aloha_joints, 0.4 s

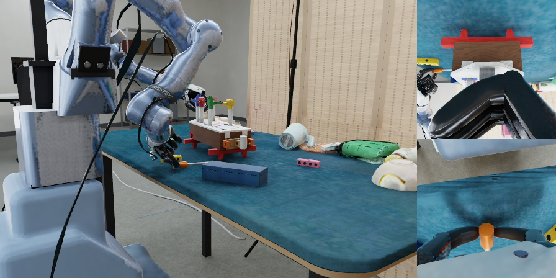R joints 60 -113 -45 -92 -66 96 -80, 227 -93 9, 42 -6 -91, 13 99 -1, 16, tips -5 98 111, -22 110 141, -25 79 89, -39 79 74, -58 82 68. L joints -39 -76 -23 -82 75 29 -20, 461 165 127, -11 -81 -57, 99 -14 1, 18, tips 2 98 117, 24 114 143, 24 77 86, 39 75 74, 56 75 66. Camera -234 -966 266, 54 82 -18, 84 -55 0
[-0.674, -1.332, -0.396, -1.429, 1.313, 0.506, -0.355, 0.18, 0.002, 0.098, 0.117, 0.024, 0.114, 0.143, 0.024, 0.077, 0.086, 0.039, 0.075, 0.074, 0.056, 0.075, 0.066, 1.054, -1.969, -0.793, -1.605, -1.150, 1.668, -1.395, 0.16, -0.005, 0.098, 0.111, -0.022, 0.110, 0.141, -0.025, 0.079, 0.089, -0.039, 0.079, 0.074, -0.058, 0.082, 0.068]

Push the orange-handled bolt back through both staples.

[-0.674, -1.332, -0.396, -1.429, 1.313, 0.506, -0.355, 0.00, 0.002, 0.098, 0.117, 0.024, 0.113, 0.142, 0.024, 0.077, 0.086, 0.039, 0.075, 0.074, 0.056, 0.075, 0.066, 1.123, -1.882, -0.794, -1.797, -1.182, 1.737, -1.486, 0.00, -0.005, 0.098, 0.111, -0.022, 0.110, 0.141, -0.025, 0.079, 0.089, -0.039, 0.079, 0.074, -0.058, 0.082, 0.068]
